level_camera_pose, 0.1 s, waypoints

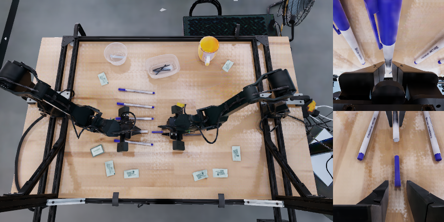R -14 954 220, -76 65 -2, -2 0 100, 20. L -125 946 217, 76 66 2, -2 -1 100, 8. Camera 972, -1 95 31, 100 1 0
R496739305424565498498500600020 L469736304576566502498499600008

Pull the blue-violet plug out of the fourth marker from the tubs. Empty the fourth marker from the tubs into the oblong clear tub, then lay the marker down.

R496736305423563498497500600021 L469734304577564502497500600000
